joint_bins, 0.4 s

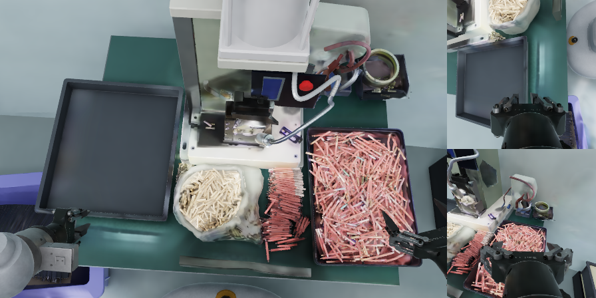R joints -121 72 71 135 21 -32 -37, 306 -332 179, 79 24 -57, 29 -96 0, 102. L joints 142 -27 -60 -137 21 27 35, 260 310 75, 44 -13 -89, -90 0 -44, 27. Camera 95 9 1009, 34 2 -94, 6 -100 0

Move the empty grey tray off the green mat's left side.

128 128 128 128 128 128 128 255 103 147 165 141 121 137 109 65
